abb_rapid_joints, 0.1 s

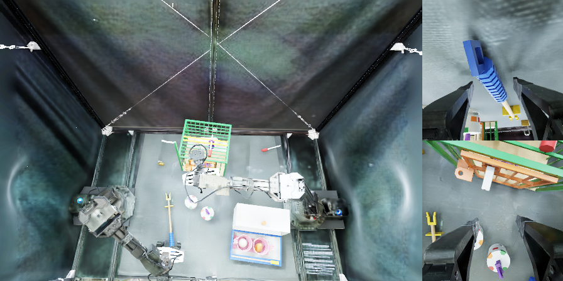R joints -3 29 -33 -23 89 76, 107 41 202, 40 6 -92, 19 -98 2, 44. L joints -42 20 19 21 67 40, -162 171 21, 42 -4 -91, 7 100 -1, 50. Camera -216 10 1234, 44 -1 -90, 1 -100 2
T_ROB_R: MoveAbsJ [-3.5,28.5,-32.9,-23.0,88.6,75.9], vmax, fine, tool0;
T_ROB_R: g_MoveTo 44.1;
T_ROB_L: MoveAbsJ [-42.3,20.5,19.1,20.8,66.5,39.6], vmax, fine, tool0;
T_ROB_L: g_MoveTo 50.1;

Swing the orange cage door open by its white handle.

T_ROB_R: MoveAbsJ [-5.1,34.6,-43.3,-25.5,95.3,80.7], vmax, fine, tool0;
T_ROB_R: g_MoveTo 43.3;
